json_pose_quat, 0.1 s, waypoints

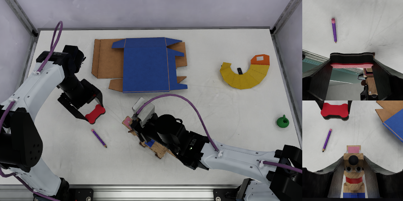R 234 62 144, 55 77 -32, 81 -59 -1, 32. L 286 215 110, -11 -13 -99, 74 -67 0, 67. Camera -25 -3 869, 42 1 -91, 0 -100 -1
{"right": {"position": [0.234, 0.062, 0.144], "rotation": [0.266, -0.726, -0.368, -0.517], "gripper": 0.032}, "left": {"position": [0.286, 0.215, 0.110], "rotation": [0.036, 0.911, 0.404, -0.075], "gripper": 0.067}}

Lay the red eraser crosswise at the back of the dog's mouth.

{"right": {"position": [0.235, 0.061, 0.144], "rotation": [0.262, -0.727, -0.366, -0.518], "gripper": 0.026}, "left": {"position": [0.284, 0.194, 0.123], "rotation": [0.025, 0.900, 0.433, -0.043], "gripper": 0.060}}
